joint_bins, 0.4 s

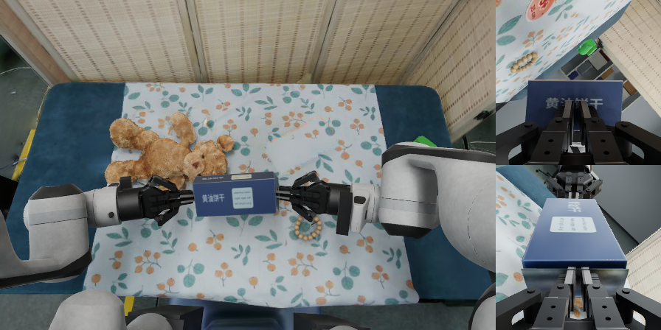R joints -10 4 2 -157 86 102 111, 367 -71 180, 14 97 -22, 73 5 68, 7. L joints 91 6 -64 -160 -73 104 -22, 346 165 171, 25 -94 -23, 76 5 64, 7. Camera 142 -1 868, 39 3 -92, 6 -100 -1

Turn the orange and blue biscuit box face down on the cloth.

133 122 133 117 119 160 196 22 117 126 116 124 136 161 59 22
